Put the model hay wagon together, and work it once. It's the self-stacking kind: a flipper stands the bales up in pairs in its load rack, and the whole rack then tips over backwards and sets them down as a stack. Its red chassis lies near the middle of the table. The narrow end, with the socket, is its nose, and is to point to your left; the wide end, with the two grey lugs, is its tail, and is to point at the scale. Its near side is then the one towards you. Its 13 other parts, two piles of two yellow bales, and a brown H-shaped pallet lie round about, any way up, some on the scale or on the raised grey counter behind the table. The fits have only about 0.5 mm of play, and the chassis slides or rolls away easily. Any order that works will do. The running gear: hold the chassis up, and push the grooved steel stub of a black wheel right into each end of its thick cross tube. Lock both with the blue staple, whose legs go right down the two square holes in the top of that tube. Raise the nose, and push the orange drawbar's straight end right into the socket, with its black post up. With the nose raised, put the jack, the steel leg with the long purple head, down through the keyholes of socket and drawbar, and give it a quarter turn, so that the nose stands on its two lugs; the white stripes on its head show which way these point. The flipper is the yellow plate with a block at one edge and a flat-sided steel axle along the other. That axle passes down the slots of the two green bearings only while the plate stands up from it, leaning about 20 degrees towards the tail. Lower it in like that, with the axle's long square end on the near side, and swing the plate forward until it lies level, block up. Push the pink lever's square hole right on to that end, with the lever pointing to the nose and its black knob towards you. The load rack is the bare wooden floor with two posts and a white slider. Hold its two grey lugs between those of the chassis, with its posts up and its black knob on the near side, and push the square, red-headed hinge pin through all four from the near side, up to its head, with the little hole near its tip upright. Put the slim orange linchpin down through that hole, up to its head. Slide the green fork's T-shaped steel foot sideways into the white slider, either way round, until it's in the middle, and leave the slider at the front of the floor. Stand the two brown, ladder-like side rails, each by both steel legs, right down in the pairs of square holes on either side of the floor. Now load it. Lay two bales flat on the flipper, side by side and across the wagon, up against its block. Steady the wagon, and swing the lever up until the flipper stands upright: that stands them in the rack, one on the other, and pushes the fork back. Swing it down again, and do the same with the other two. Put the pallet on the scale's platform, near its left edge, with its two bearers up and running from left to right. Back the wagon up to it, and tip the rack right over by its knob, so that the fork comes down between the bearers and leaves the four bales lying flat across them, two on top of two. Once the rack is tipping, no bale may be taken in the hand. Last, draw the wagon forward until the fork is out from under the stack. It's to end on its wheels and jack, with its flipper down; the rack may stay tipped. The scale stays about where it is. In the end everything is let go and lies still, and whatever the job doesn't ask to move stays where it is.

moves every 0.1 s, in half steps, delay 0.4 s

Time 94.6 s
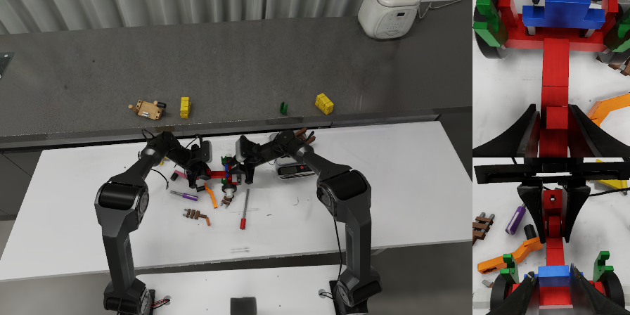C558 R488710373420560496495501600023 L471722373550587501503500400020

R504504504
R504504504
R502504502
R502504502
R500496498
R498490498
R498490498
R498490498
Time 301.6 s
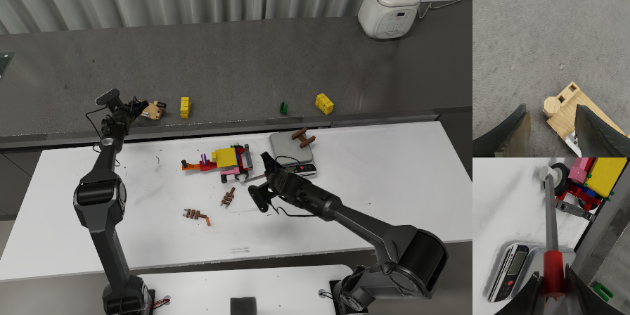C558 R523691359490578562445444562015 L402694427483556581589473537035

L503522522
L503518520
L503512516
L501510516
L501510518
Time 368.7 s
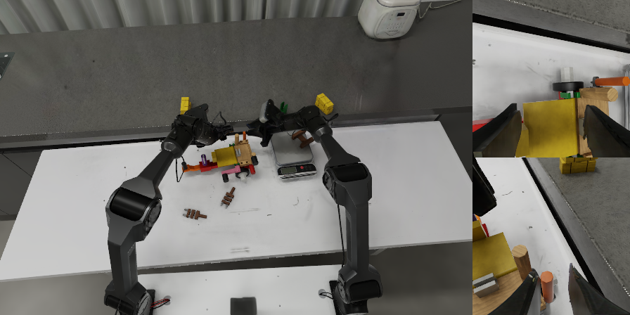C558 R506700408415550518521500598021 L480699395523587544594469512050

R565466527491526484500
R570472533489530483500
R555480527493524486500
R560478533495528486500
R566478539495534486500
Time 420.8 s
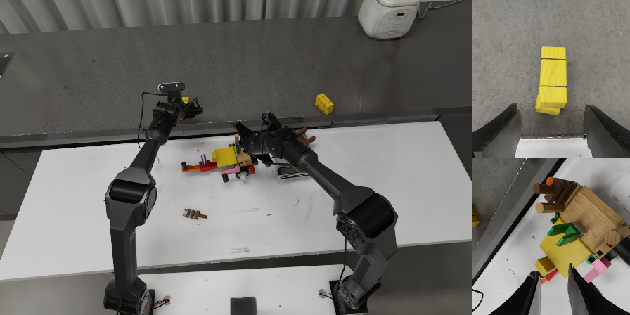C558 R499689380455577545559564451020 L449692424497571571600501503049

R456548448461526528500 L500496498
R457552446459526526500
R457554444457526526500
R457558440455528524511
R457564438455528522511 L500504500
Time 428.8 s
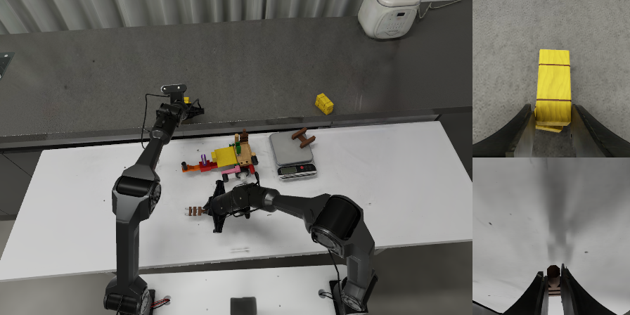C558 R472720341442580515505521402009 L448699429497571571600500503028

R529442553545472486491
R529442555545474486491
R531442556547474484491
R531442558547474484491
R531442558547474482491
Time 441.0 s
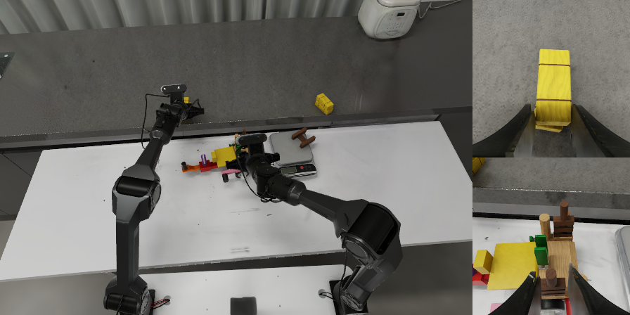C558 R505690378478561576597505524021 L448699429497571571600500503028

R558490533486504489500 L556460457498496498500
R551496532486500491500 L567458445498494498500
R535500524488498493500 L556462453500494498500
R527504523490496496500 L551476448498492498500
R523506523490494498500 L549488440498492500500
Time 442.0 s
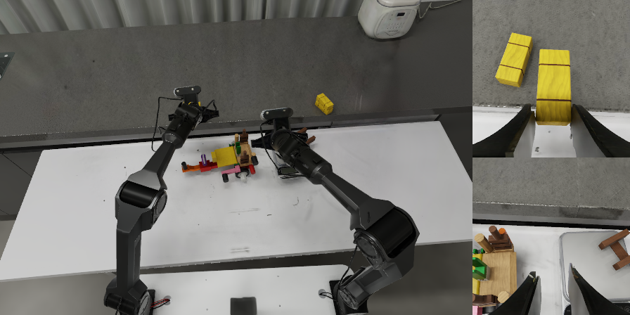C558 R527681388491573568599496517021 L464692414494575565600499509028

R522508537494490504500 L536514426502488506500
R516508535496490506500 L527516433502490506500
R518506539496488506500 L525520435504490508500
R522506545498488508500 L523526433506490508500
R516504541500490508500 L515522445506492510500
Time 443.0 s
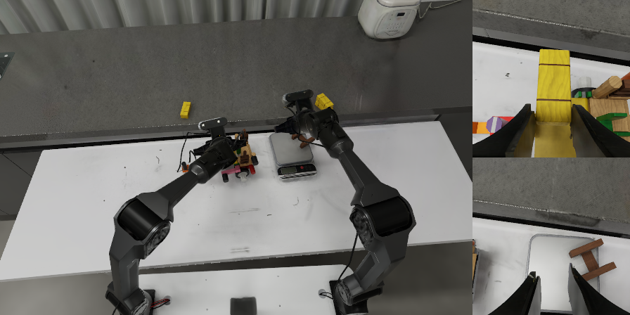C558 R543682399486580558596497527021 L483696386488574566598498520028

R547498566513486517529 L486516493503496512500
R528494551513490515515 L484508499503498512500
R532494550515492515500 L482508499501498512500
R537492554517492517500 L482510497501498514500
R536490550517494517500 L480508497501498514500
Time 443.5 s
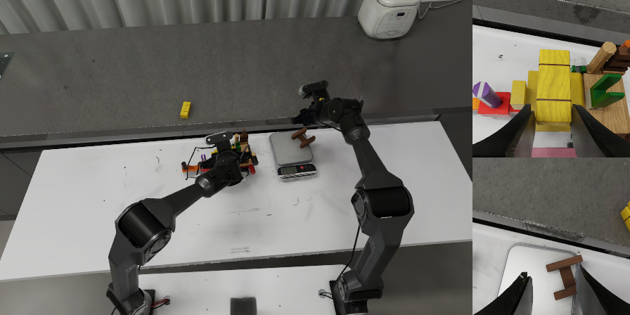C558 R554684409478580556593500537041 L486701381488572568598496521028

R542492550517496517500 L484508497501498512500
R546492552519496517500 L488506497500496508500
R546490552521496517500 L490506498498496506500
R546492548521498517500 L494506500
R538490542519500517500 L498504500
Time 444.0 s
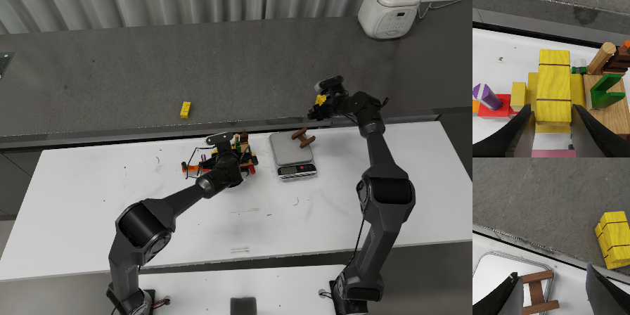C558 R565686418471575559590500545049 L486701381488571570598497520028

R528488535517502517500 L500504502
R521484531517502517500
R513480529515502517500
R505476524513504517500
R501476522513504517500
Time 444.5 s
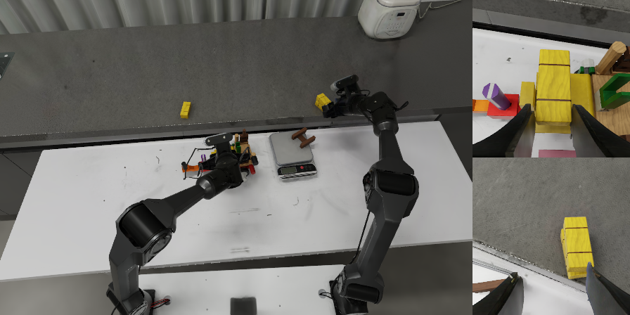C558 R578690425467570563587498548049 L484702381484571569598500522028

R497476520511504517500
R497478522511504517500
R497478522511506517500
R497478520513506517500
R497476520513506517500
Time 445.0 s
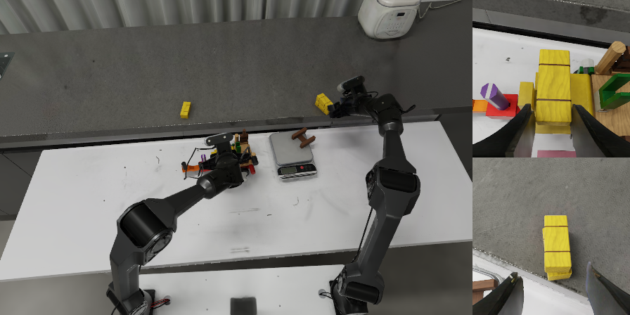C558 R583692428465567565587496550049 L485702381484571569598500522028

R495472518511506515500
R493472516509506514500
R493470516511508515500
R491468514511506515500
R491468514509508514500
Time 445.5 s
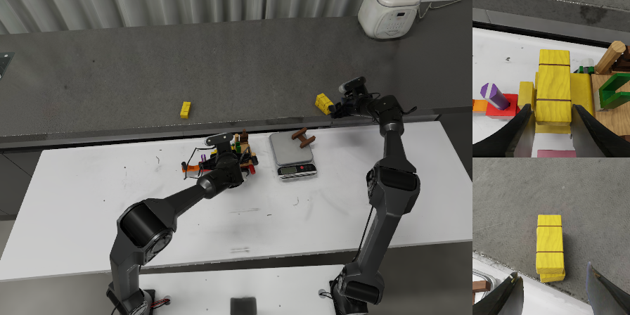C558 R584694429465566566586496550049 L485702381484571569598500522028

R492472510507506514500
R492478508505504512500
R494482504504504508500
R496488502504502504500
R498492500
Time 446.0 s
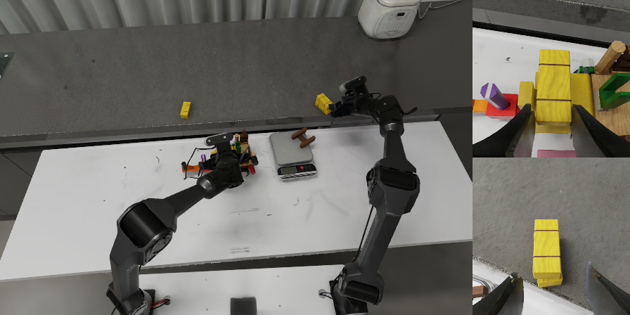C558 R584693431464564568587497549049 L485702381484571569598500522028

hold
hold
hold
hold
hold
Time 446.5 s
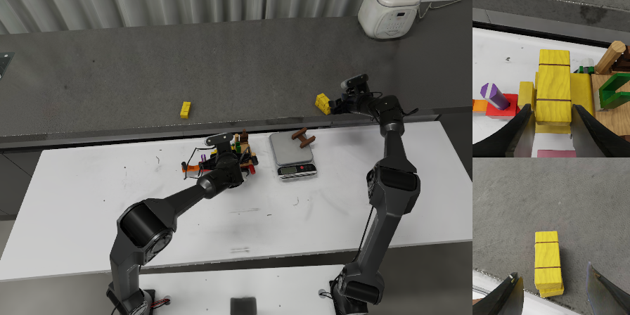C558 R583690432463561570588499547049 L485702381484571569598500522028

hold
R490514508 L500506498504500502500
R479528517498496500500 L498510498
R481526515 L498512498
R479532519 L498518498
R479530519 L498524498
R483520517 L498520498
R485518517 L498524498
R485516517 L496526498
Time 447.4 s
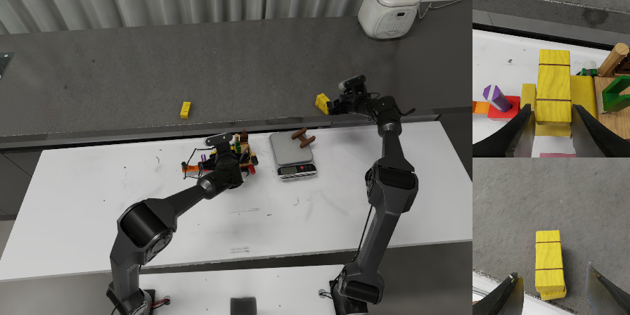C558 R582694433462561569588500548049 L484703381483570570597501523028

R487514515 L496526498
R487508511 L496526498
R490504508 L496524498
R492500506 L494524498
R492500506 L494520498
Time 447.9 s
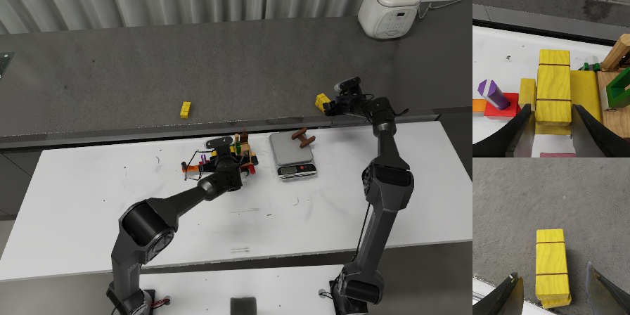C558 R580698435462562569588500548049 L484706381484570570598501522028

R492500506 L492516496
R492500504 L490512496
R494502502502500500472 L490510496
R498502502500500500472 L492506496
R500502500500500500485 L492504498
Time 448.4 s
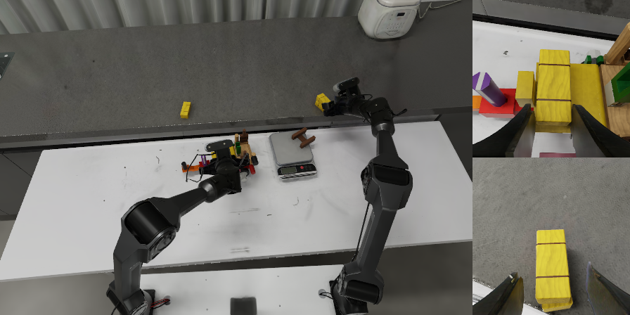C558 R579698436462562569588500548049 L484710381484569570598501521028

R500504498498500500494 L494504498
R500504498500500500495 L494504498
R500504498500500500495 L494502498
R500504498498500500505 L496500498
hold
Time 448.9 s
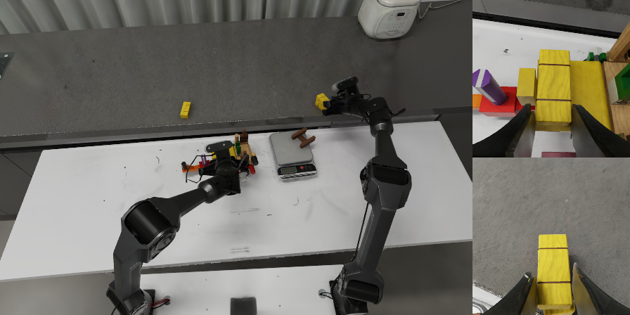C558 R579697437462561570588499548027 L483710381484570570598501521028

hold
hold
hold
L498498500502498500514
L498498500502498500512
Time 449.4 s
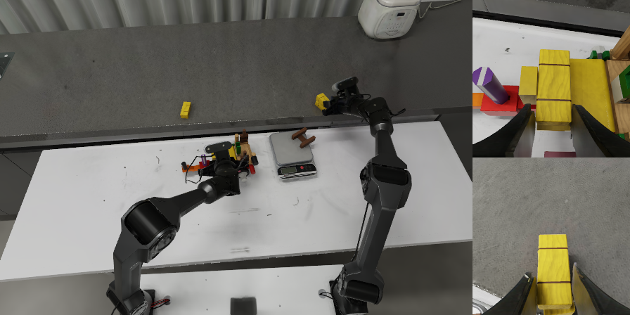C558 R579698437462561570588499548027 L483711381484569570598501521028

L500498500500500500506
hold
hold
hold
hold
hold
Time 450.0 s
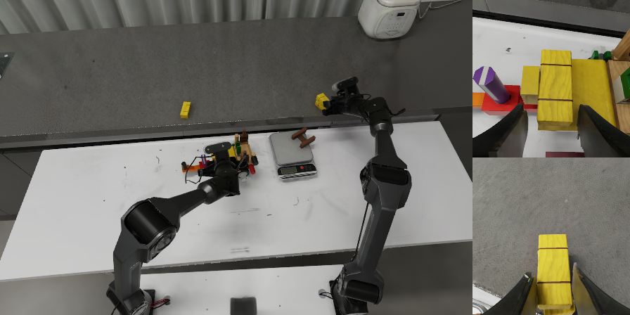C558 R579698437462561570588500548027 L483711380484569570598501522039

hold
hold
R502492500 L504484490
R504482500 L509470480
R498476504496500504500 L503456476500500502500
R496472510496502506500 L503450470498502504500
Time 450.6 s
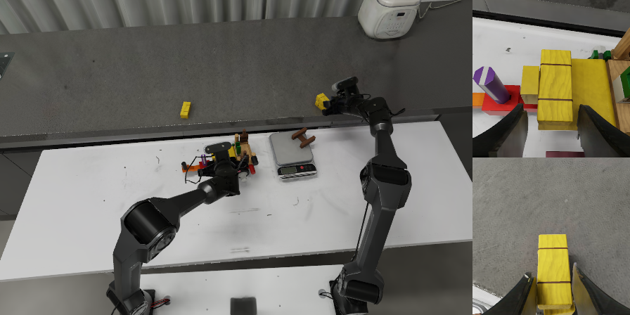C558 R579698437462561570588499548027 L483711380484569570598501521039

R489468512498502506500 L485460477492504508500
R484464509498502506500 L467472484486504509500
R472462509498502506500 L456486492479508511500
R464462506498502506500 L450494496477510511500
R448458502496504504500 L452500496475514511500
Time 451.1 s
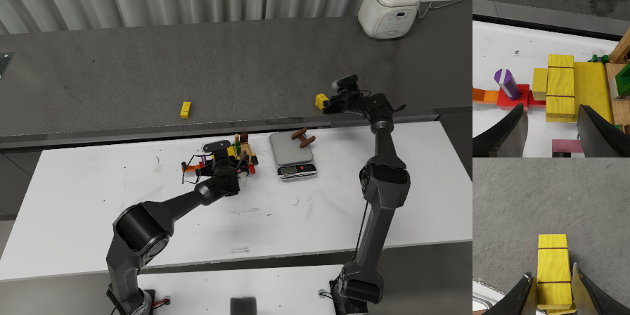C558 R578696436461564566587503549027 L481703376482570569598503522039

R436454497494504504500 L456502496476516509500
R426450492494506502500 L466506496478516507500
R418448488494506500500 L474506499480518503500
R420448488496506500500 L480506499484516501500
R423442484498508498500 L484506501484518499500
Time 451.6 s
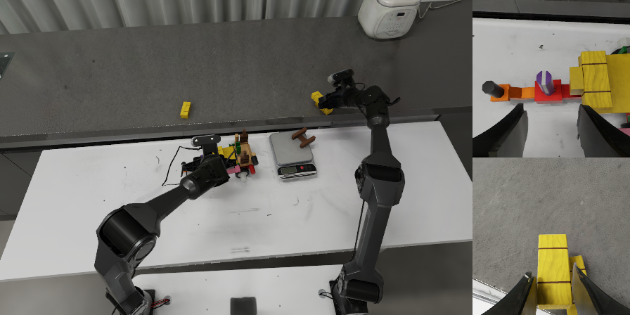C558 R571693436460569561588509547027 L470701374480579558598514515039

R423442482500508498500 L486508503486518497500
R425442480502510496500 L488508503486518497500
R448450492506508498500 L498506506492512496500
R448452490508508498500 L500506506492514494500
R445452487508510496500 L498506508492514494500
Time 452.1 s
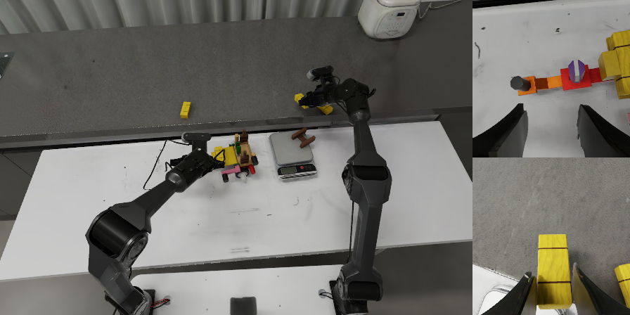C558 R555689431462575554589512544027 L463701372481586548598519504039

R433452481506510496500 L496508508490518494500
R451458488508508496500 L502506508494514494500
R449460484508508496500 L504506510496514492500
R447458481510510496500 L503506512496514490500
R439460475510512494500 L501506512495518488500
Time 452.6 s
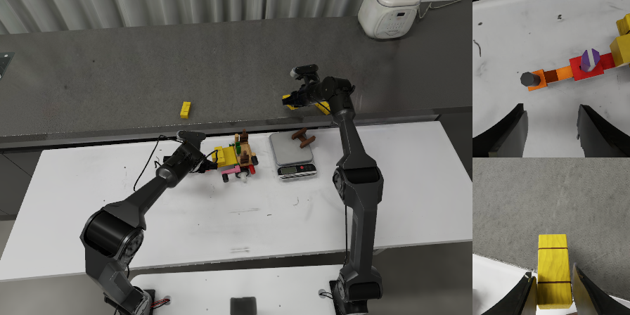C558 R541684425468579552591511539027 L458702371485590541598520491039

R455464486510508496500 L505506512497514488500
R451466484512506497500 L507504514499514488500
R449466480514508497500 L507506516499514488500
R441464473514512495500 L505506518499518486500
R457464488516508497500 L507504518501512488500
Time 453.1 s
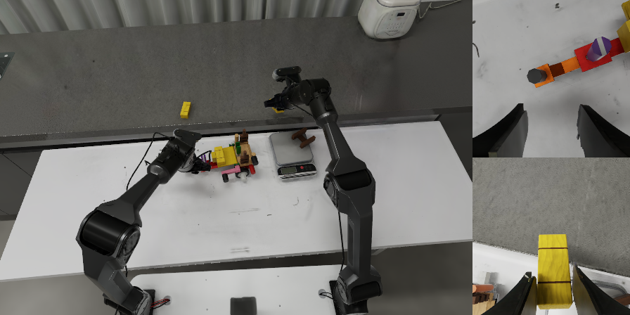C558 R530682419472581551593510535027 L455703371490593536597517481039

R453466488520506497500 L509506520503514486500
R451470482520508495500 L509506522503514484500
R441470477522510495500 L509508522501518484500
R454468490522506497500 L511506523503512486500
R455472488522502499500 L511508527505510486500
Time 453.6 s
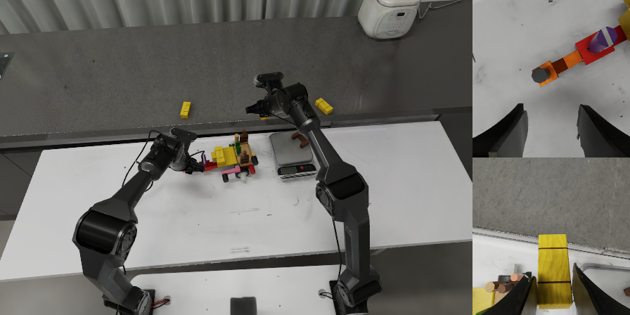C558 R517680410477583551595508531027 L452703371497595532594514470039

R453478484524504499500 L509512526505512484500
R443482477526504497500 L509514530505514482500
R433490473528502497500 L506518532505514482500
R433498473528498499500 L508520536507512482500
R439500477528498499500 L508520538509512482500
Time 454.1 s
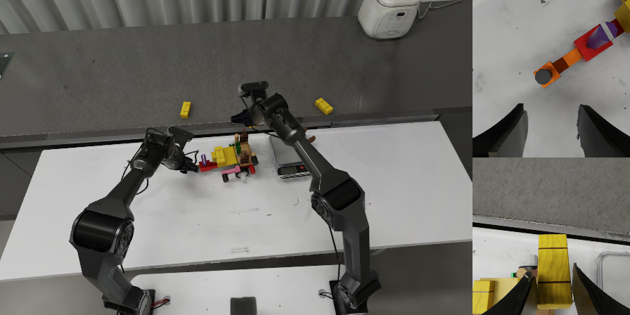C558 R507680401482582555597504525027 L450703372505595530591509458039

R445512481528496501500 L510524539509508484500
R451518486526494501500 L512528537507506484500
R458516492524494501500 L512528535507502486500
R468514500520492499500 L515522531507498486500
R476510507518492499500 L517514527507494488500
